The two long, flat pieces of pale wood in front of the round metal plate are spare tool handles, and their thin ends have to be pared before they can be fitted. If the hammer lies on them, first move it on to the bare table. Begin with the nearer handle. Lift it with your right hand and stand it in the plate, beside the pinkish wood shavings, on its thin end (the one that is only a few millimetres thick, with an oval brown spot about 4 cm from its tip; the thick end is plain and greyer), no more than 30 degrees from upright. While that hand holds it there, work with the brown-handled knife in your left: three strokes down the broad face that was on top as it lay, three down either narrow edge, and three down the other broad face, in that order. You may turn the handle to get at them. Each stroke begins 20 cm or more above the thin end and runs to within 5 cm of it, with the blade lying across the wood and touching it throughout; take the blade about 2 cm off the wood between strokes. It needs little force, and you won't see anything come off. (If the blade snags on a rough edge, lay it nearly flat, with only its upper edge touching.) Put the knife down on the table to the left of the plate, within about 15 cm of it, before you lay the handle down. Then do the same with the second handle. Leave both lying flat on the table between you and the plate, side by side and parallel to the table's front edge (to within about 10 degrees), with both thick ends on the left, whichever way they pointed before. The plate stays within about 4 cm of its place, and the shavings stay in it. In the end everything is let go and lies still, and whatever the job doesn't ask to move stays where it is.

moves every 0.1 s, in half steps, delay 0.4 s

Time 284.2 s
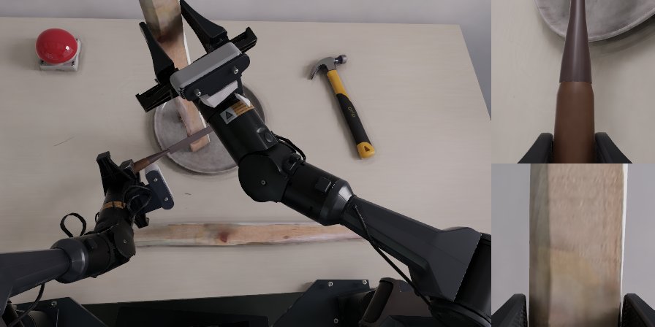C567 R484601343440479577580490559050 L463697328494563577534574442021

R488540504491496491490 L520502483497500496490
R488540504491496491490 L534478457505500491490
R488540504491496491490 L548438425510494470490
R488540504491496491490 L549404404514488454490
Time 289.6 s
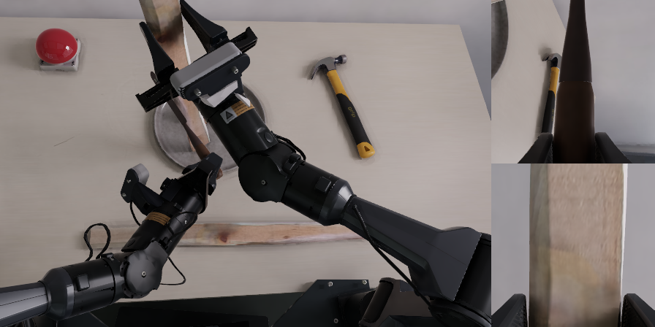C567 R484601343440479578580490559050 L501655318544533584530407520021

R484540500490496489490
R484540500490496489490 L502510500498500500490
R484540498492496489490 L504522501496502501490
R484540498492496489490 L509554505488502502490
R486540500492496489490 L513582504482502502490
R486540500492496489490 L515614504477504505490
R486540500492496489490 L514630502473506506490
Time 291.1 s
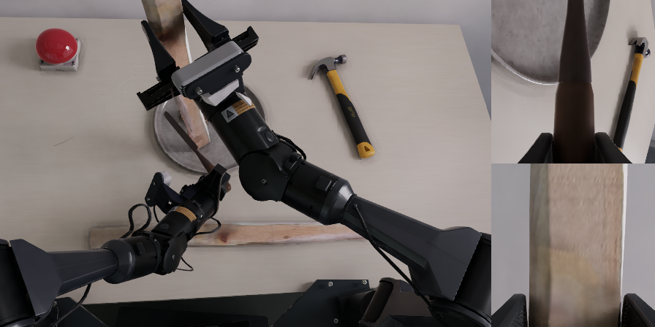C567 R484600343441479578580490559050 L506695322545557569536418545021

R486540500491496491490 L478492487502498498490
R484540500490496489490 L453468470508496497490
R484542500490496489490 L456470472508496497490
R486540500492496489490 L473478484506498497490
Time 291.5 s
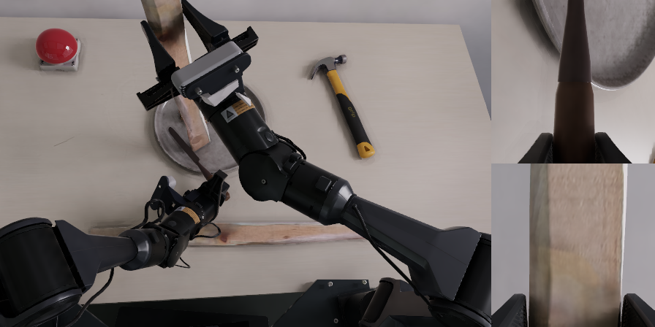C567 R484601343441479578580490559050 L507703322545562564537422550021

R486540500493496491490 L489486495
R486540500493496491490 L494488497
R486540500491496491490 L494490497
R484540500490496489490 L494490499
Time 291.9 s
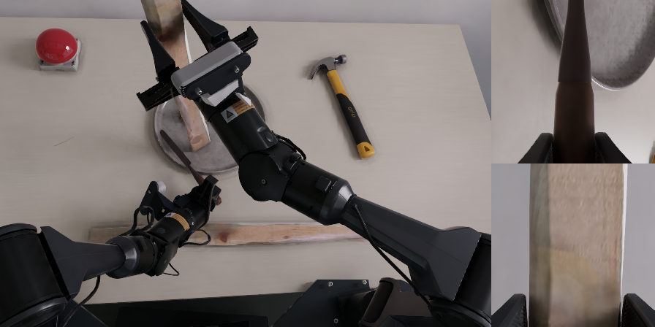C567 R484601343441479578580490559050 L502701319544561566537421548021

R484540500490496489490 L494492499
R486540500493496491490 L496496499
R486540500493496491490
R486538500491496491490
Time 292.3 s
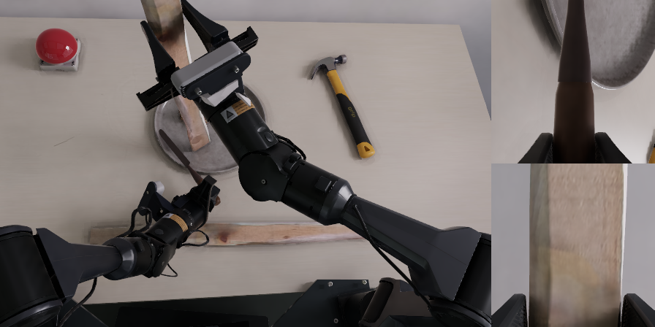C567 R484601343441479578580490559050 L501700319545560566537420548021

R486540500490496489490
R486540500490496489490
R486540500493496491490 L488434488511504490490
R486540500493496491490 L476368473524508481490
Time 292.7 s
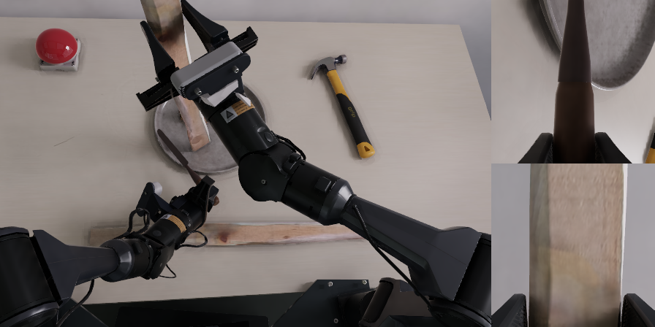C567 R484601343441479578580490559050 L501699318545560567536420547021

R486540500491496491490 L472304472538506483490
R486540500490496489490 L475276477549502487490
R486540500490496489490 L494316497542498496490
R486540500493496491490 L514368512528498500490
R486540500493496491490 L538428527516500502490
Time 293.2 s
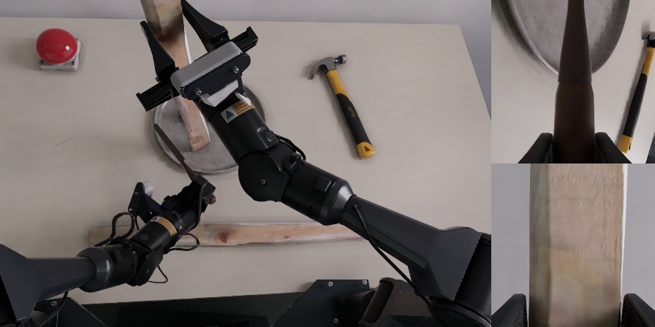C567 R484601343441479578580490559050 L498681315551548571530412537021

R486538500491496491490 L551464533508502501490
R486540500490496489490 L540500525500502502490
R486540500490496489490 L529524516495502505490
R486540500493496491490 L522556511489504506490
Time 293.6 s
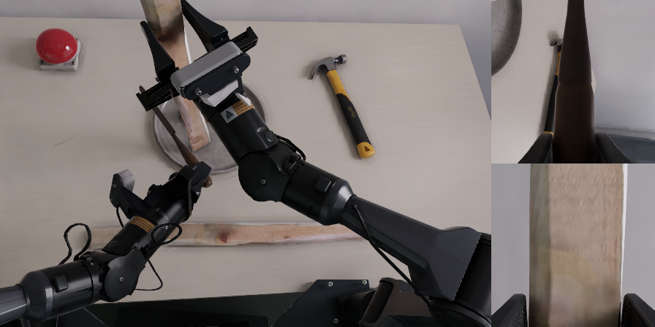C567 R484601343441479578580490559050 L499656316551531580526406521021

R486540500493496491490 L524580511482504504490
R486540500491496491490 L524606513476506503490
R486540500490496489490 L523626509473508506490
R486540500490496489490 L521638507469508508490
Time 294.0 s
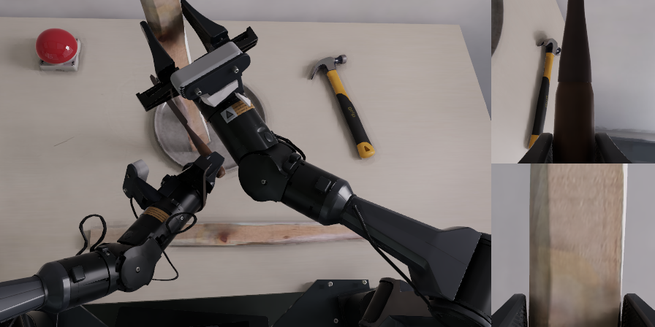C567 R484601343441479578580490559050 L503658319551533580527406522021

R486540500493496491490 L519640507469510508490
R486540500493496491490 L517636508469508506490
R486540500491496491490 L515630508471508506490
R486540500490496489490 L515604508477508505490
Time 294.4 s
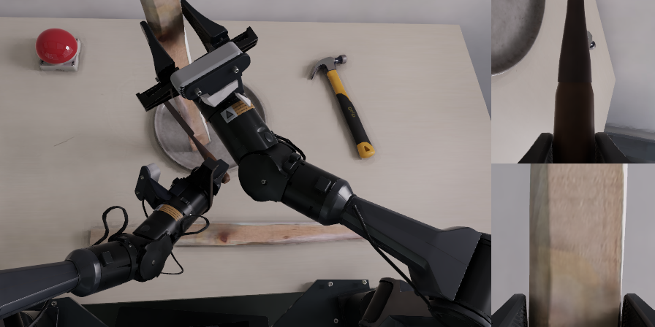C567 R484601343441479578580490559050 L506678321551546573529411536021

R486540500490494489490 L513578508482506502490
R486540500491496491490 L511548509490504501490
R486540500491496491490 L509530509494502501490
R486540500491496491490 L483500492502500500490
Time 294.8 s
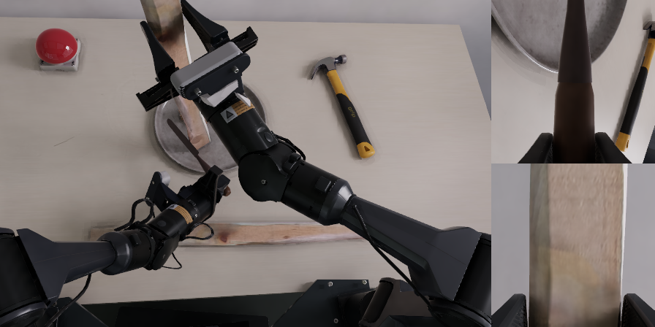C567 R484601343441479578580490559050 L507697321551557564533418547021

R486540500491496491490 L458478474506498497490
R486540500491494491490 L448416463517502490490
R486540500491496491490 L453356464526506482490
R486540500491496491490 L466298474540504482490
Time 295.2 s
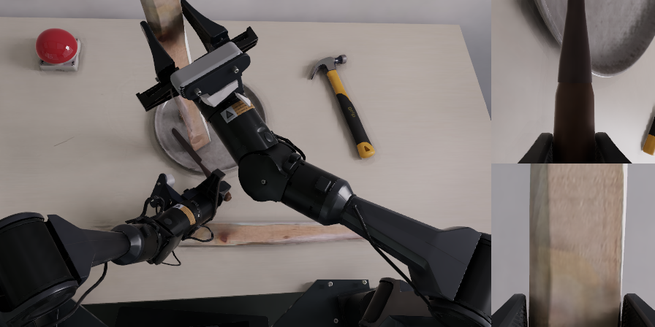C567 R484601343441479578580490559050 L507702321552560561534420549021

R486540502491496491490 L473272482551500487490
R486540500491496491490 L493320495542498496490
R486540500491496491490 L512372512528498500490
R486538500491496491490 L538432525512500502490
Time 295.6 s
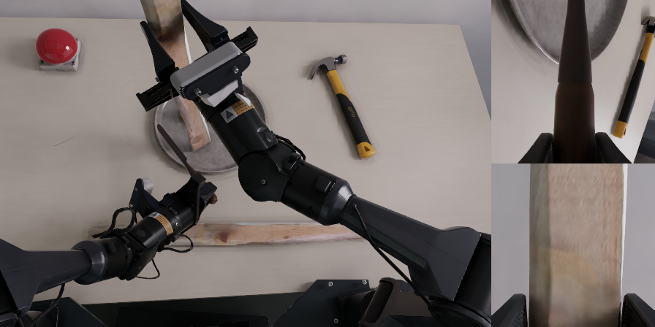C567 R484601343441479578580490559050 L499681316558546567527411538021

R486540500491496491490 L553468529505502503490
R486540500491496491490 L542502522
R486540500491496491490 L528526514495504505490
R486538500491496491490 L521560509487504506490
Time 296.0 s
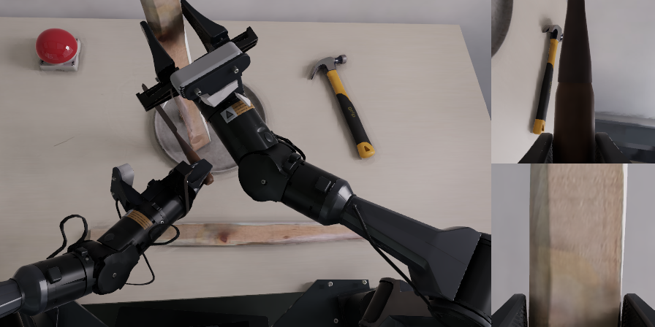C567 R484601343441479578580490559050 L500654318557529576522405520021

R486540500491494491490 L525582509480506505490
R486540500491494491490 L525610509475508508490
R486540500491494491490 L523626509473508508490
R486540500491496491490 L521636507471508508490
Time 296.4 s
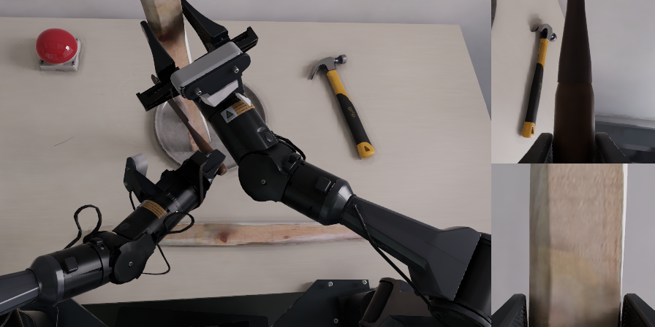C567 R484601343441479578581490558050 L503657320557532576523405522021

R486540500491496491490 L517640508469508508490
R486540500491496491490 L516632510471508506490
R486540500491496491490 L514624512473508506490
R486540500491496491490 L514596514478506503490
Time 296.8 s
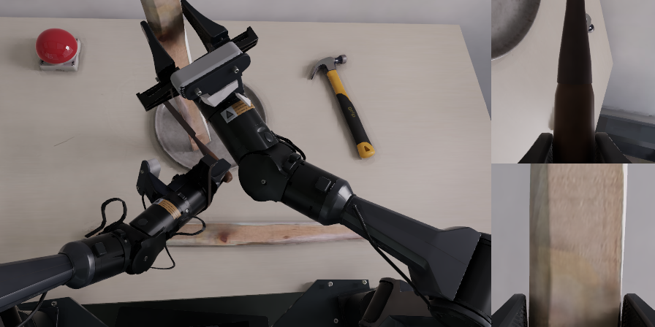C567 R484601343441479578580490558050 L507679321558546568527411537020

R486538500491496491490 L514572514484504500490
R486538500491494491490 L512542512492504499490
R486540500491496491490 L510526513
R486540500491496491490 L481500493502500500490
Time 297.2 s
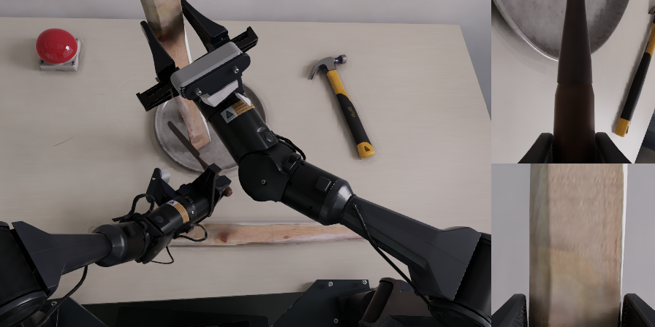C567 R484601343441479578580490558050 L508697321558557558532419549020

R486540500491496491490 L456480474506496497490
R486538500491494491490 L437460470510500515490
R486538500491494491490 L434442479514504530490
R486540500491496491490 L437452497515514546490
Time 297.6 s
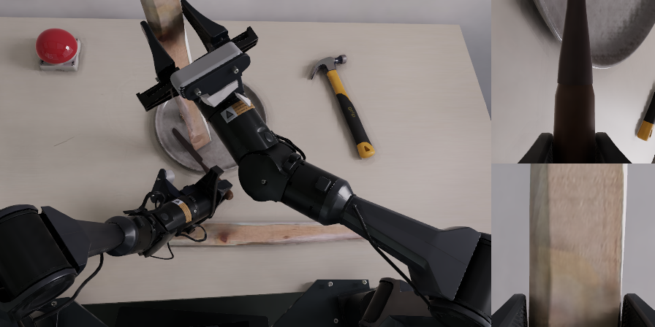C567 R484601343441479578581490558050 L508701322559558556532420550021

R486540500491496491490 L434474505512522555490
R486540500491496491490 L435488515510530557490
R486538500491496491490 L443482528514534555490
R486538500491496491490 L448482521507542551490
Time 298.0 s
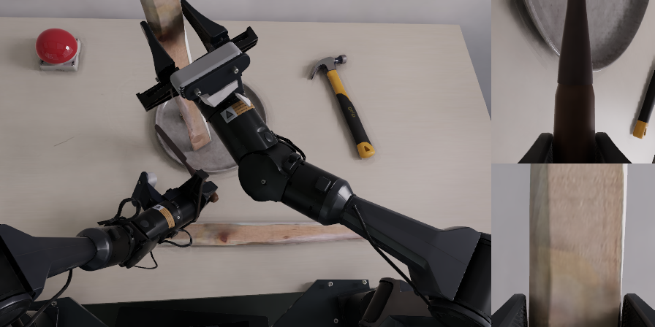C567 R484601343441479578580490558050 L497692318552562559545421542021

R486538500491494491490 L449490511499546553490
R486538500491494491490 L450484517503548548490
R486538500491496491490 L452474529510550543490
R486540500491496491490 L456464534513550537490
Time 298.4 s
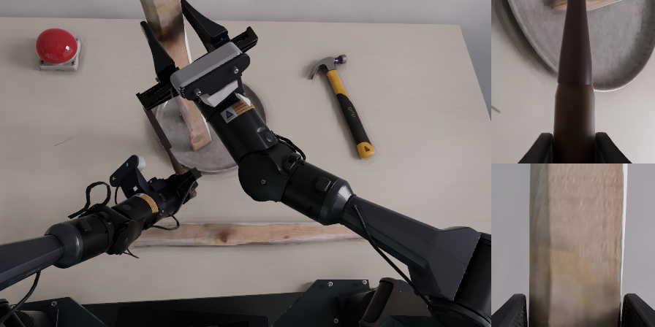C567 R484601343441479578580490558050 L488690321544571555570435529021

R486540500491496491490 L458460532511548533490
R486540500491494491490 L455460526511550533490
R486538500491496491490 L451460525511552533490
R486540500491496491490 L447460526510554531490
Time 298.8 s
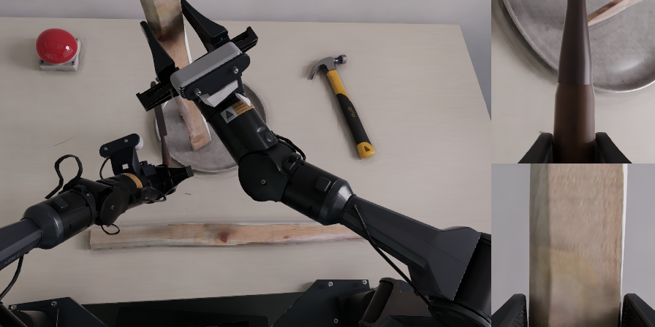C567 R484601343441479578580490558050 L480686324538581545590456504021

R486540500491496491490 L445458526510556529490
R486538500491496491490 L443456524510556529490
R486540500491496491490 L442456520510556527490
R486538500491496491490 L440454518510556525490
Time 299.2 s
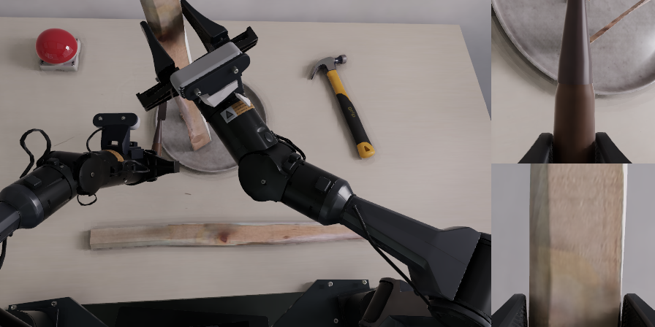C567 R484601343441479578580490558050 L473681328537584540593469479021

R486538500491496491490 L434456517510556525490
R486538500491496491490 L431456514510558525490
R486538500491496491490 L431460510508558525490
R486538500491496491490 L462464503505550522490
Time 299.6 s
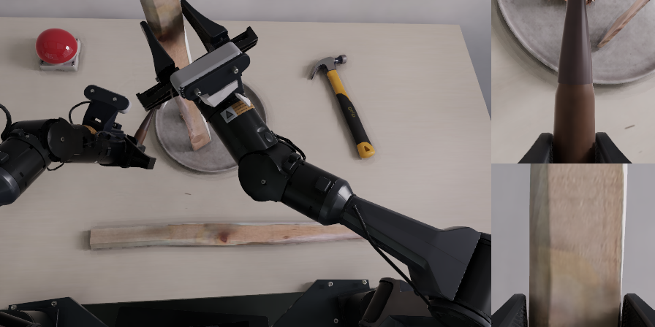C567 R484601343441479578580490558050 L464674332536587534585484451021

R486538500491496491490 L494468497500540516490
R486540500491496491490 L507482495497522510490
R486540500491496491490 L505494495497512505490
R486538500491496491490 L501504496494506503490
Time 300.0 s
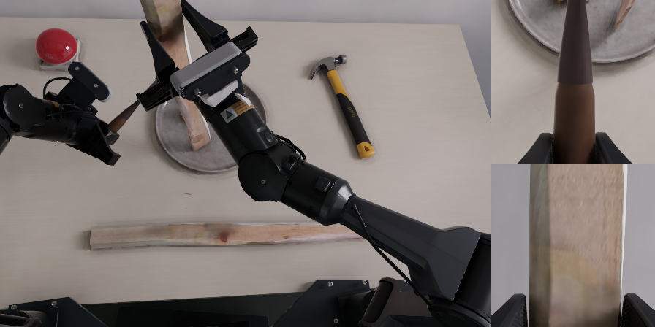C567 R484601343441479578580490558050 L454666334535589530566499425020

R486538500491496491490 L500504498494504501490
R486538500491496491490 L500504498
R486538500491496491490
R486538500491496491490
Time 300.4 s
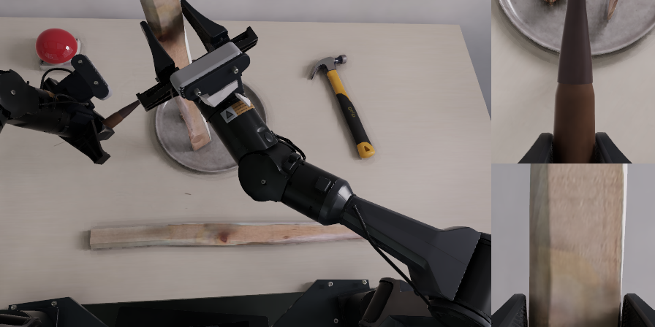C567 R484601343441479578580490558050 L455664334535590528561501421020

R486538502491496491490
R486538502491496491490
R486540500491496491490
R486540500491494491490
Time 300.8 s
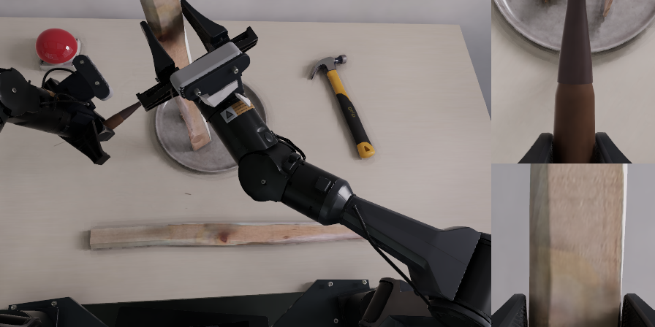C567 R484601343441479578580490558050 L455664334535590526560500420020

R486538500491496491490
R486538500491496491490 L503500495501500496490
R486540500491496491490 L509498491503500492490
R486540500491496491490 L509500491503500490490
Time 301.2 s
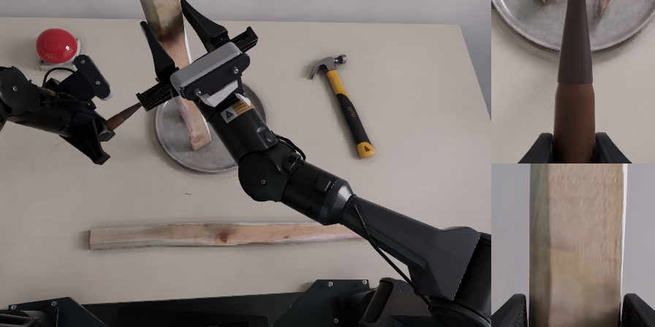C567 R484601343441479578580490558050 L455664334535590525559500419020

R486540500491496491490 L512498486502500488490
R486538500491496491490 L512494486504500485490
R486538500491496491490 L511494488504500485490
R486540500491496491490 L511494488505498489490
R486538500491496491490 L511494488503498494490
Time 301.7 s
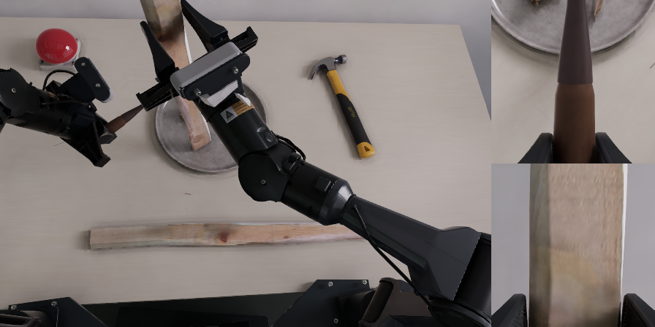C567 R484601343441479578580490558050 L456665332539589524558497419020

R486540500491496491490 L510496486
R486538500491496491490 L510496486
R486538500491496491490 L512498484
R486538500491496491490 L514496484
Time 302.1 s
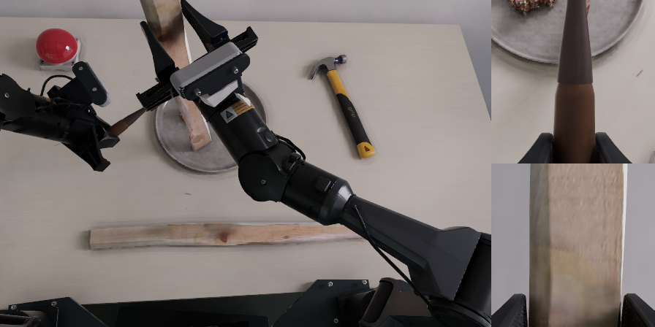C567 R484601343441479578580490558050 L458664330543587525557495418020

R486538500491496491490 L514496484
R486538500491496491490 L516496482
R486538500491496491490 L515498480
R486538500491496491490 L517500477
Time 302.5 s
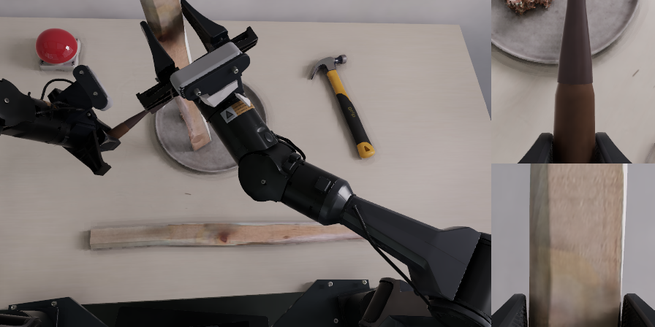C567 R484601343441479578580490558050 L458664329543587525557495418020

R486540502491496491490 L517500475
R486538500491496491490 L518500473
R486538500491496491490 L500500500500500500490
R486540500491496491490 L500500500
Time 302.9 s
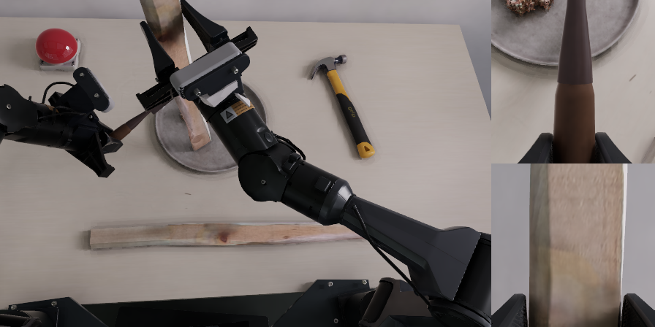C567 R484601343441479578580490559050 L459664328543586527560495420020

R486540500491496491490
R486540500491496491490 L503500495
R486538500491496491490 L503510495498502502490
R486538502491496491490 L503520495494502503490
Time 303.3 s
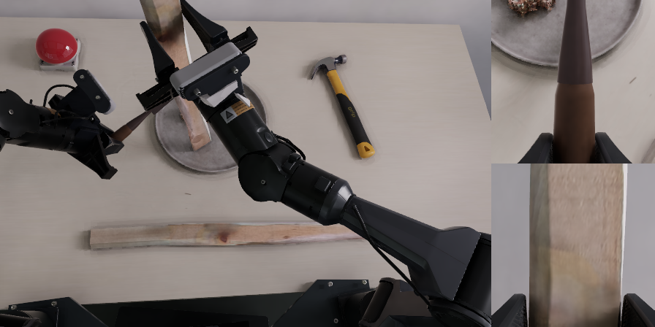C567 R484601343441479578580490559050 L460664328542586528561495421020

R486538500491496491490 L505550493489502508490
R486538500491496491490 L509578493484502512490
R486538500491496491490 L511604492478502517490
R486538500491496491490 L513618490474502520490
R486538502491496491490 L513622490475502522490
R486538502491496491490 L513622492475502522490
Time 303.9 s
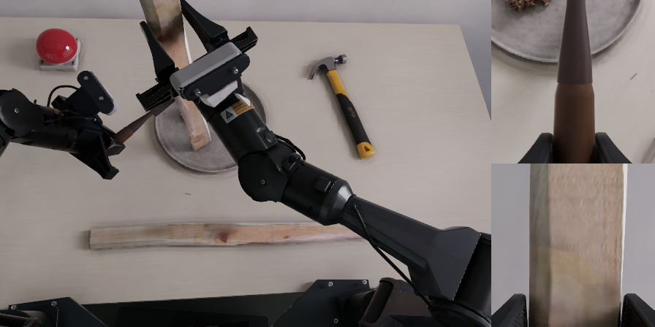C567 R484601343441479578580489559050 L460669328540588525561495421020

R486538502491496491490 L511618494474500520490
R486540502491496491490 L512614496476500519490
R486538502491496491490 L512590498482502517490
R486538500491496491490 L512570502488502512490
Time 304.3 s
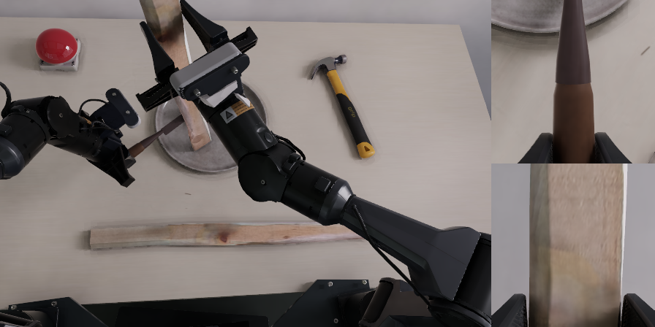C567 R484601343441479578580489559050 L462690328529595509561489421020

R486538502491496491490 L508542501493500507490
R486538502491496491490 L506526499497500505490
R486538500491496491490 L487496520502500500490
R486538500491496491490 L468472543506502497490
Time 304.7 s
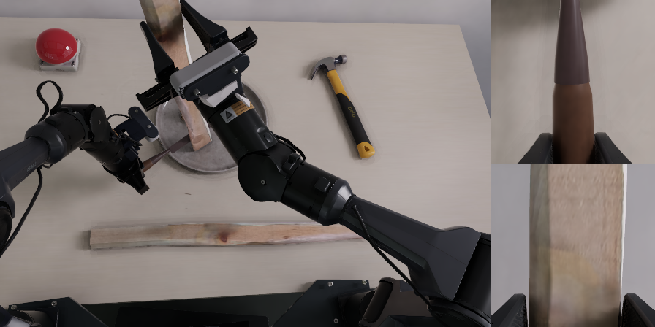C567 R484601343441479578580489559050 L463704327521598499562486423021

R486538500491496491490 L469472537506502497490
R486538502491496491490 L478482519
R488538502491496491490 L492496499
R488538500491496491490 L497498496
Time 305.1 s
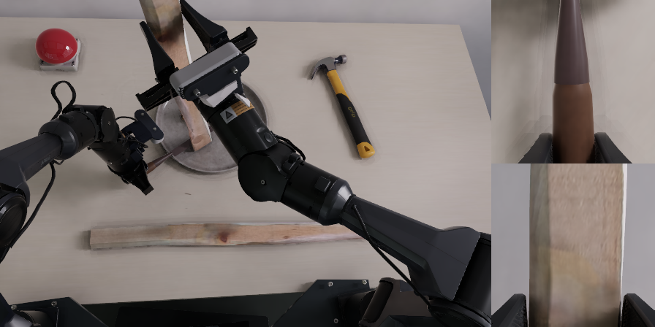C567 R484601343441479578580489559050 L463705331520598499561487422021

R486540502491496491490 L499498496
R486538502491496491490 L499498496
R486538500491496491490
R486538500491496491490
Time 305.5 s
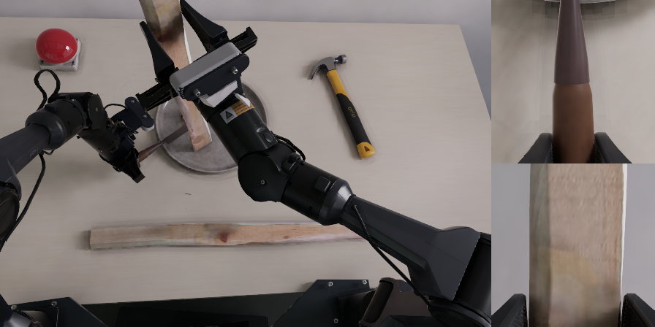C567 R484601343441479578580489559050 L460703333521598500561487422020

R488538502491496491490 L488434504513506490490
R488538502491496491490 L477372507526514482490
R486538500491496491490 L472316504538510470490
R486538500491496491490 L477292497545502463490
R486538500491496491490 L501332480536498467490
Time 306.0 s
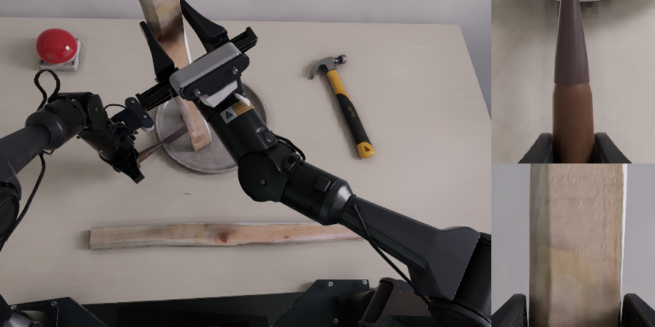C567 R484601343441479578580489559050 L459699334523597503559488420020

R486538500491496491490 L519378463527498474490
R488538502491496491490 L532442455512498484490
R488538500491496491490 L534482453501498492490
R486538500491496491490 L526512468495498497490
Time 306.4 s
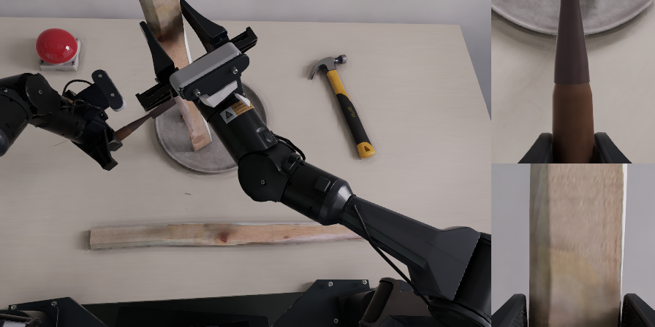C567 R484601343441479578580489559050 L455670334538590523556498417020

R486538502491496491490 L516524484494496501490
R486538502491496491490 L513552490489502508490
R486538500491496491490 L513578490482504513490
R488538500491496491490 L515606490476506517490
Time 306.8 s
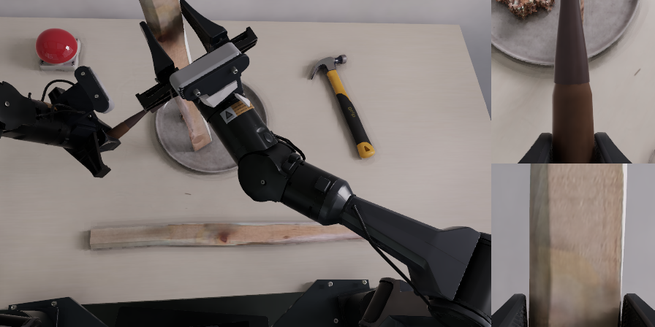C567 R484601343441479578580489559050 L459663328542587527557498418021

R488538502491496491490 L515620490473506520490
R486540502491496491490 L515624492471504520490
R486538502491496491490 L515624494471502522490
R488538502491496491490 L516622496473502522490
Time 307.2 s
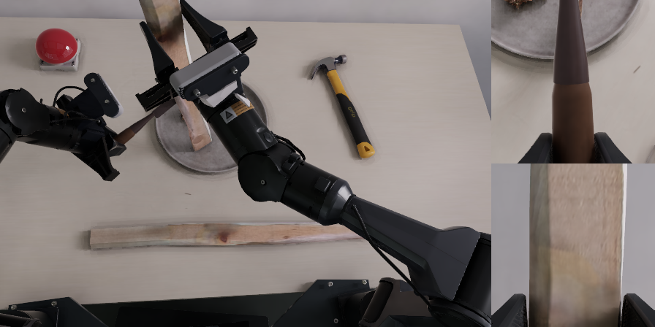C567 R484601343441479578580489559050 L461674328536591520557495418021

R488538502491496491490 L516616500474502520490
R488538502491496491490 L515592504480502515490
R486540502491496491490 L515572504486502512490
R488538502491496491490 L510546503491500507490
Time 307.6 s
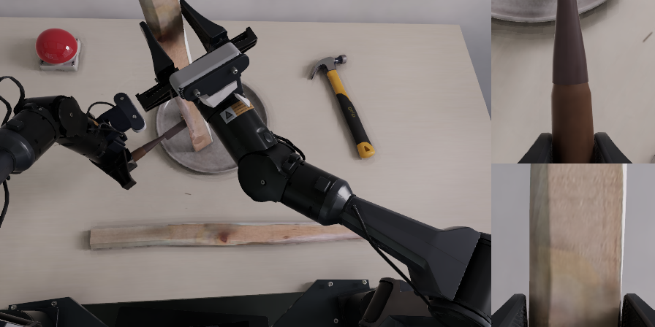C567 R484601343441479578580489559050 L462694327525597504557489418021

R488538502491496491490 L508530503495500505490
R488538502491496491490 L485500526502500500490
R488538502491496491490 L464476549507500495490
R488538502491496491490 L456416545518502487490
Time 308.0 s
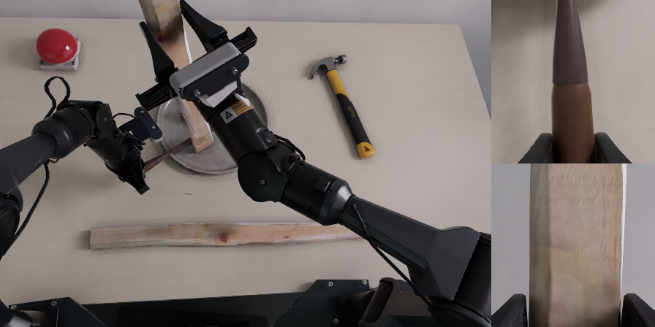C567 R484601343441479578580489559050 L464705328519598496557486419021

R488538502491496491490 L456366528528502482490
R488538502491496491490 L471318508539500472490
R488538502491496491490 L481292497545498463490
R488538502491496491490 L501332478536496469490
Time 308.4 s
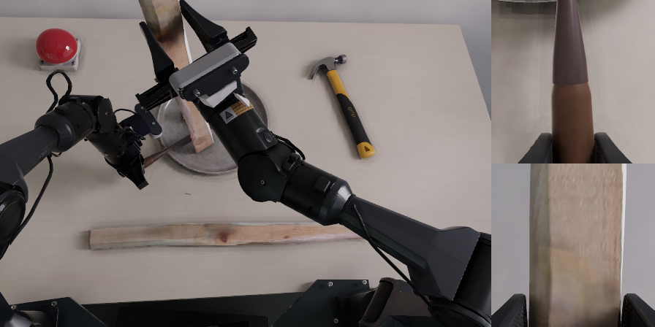C567 R484601343441479578580489559050 L460702333520598499556488418021

R488538502491496491490 L517380463525496474490
R488538502491496491490 L532444453510496486490
R488538502491496491490 L536484451503496492490
R488538502491496491490 L528512466495496497490
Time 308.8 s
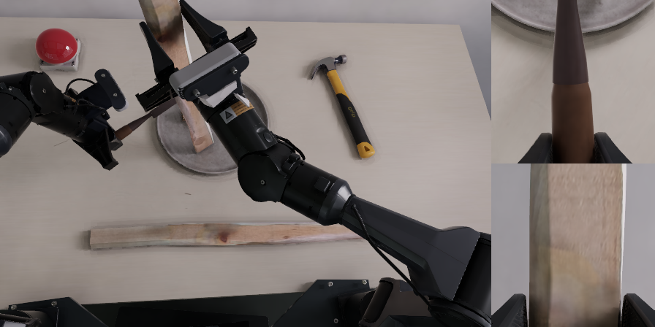C567 R484601343441479578580489559050 L456668334537590523554500416021

R488538502491496491490 L514524486494496501490
R488538502491496491490 L511552492489502508490
R488538502491496491490 L511578492484504512490
R488538502491496491490 L513608492474504516490
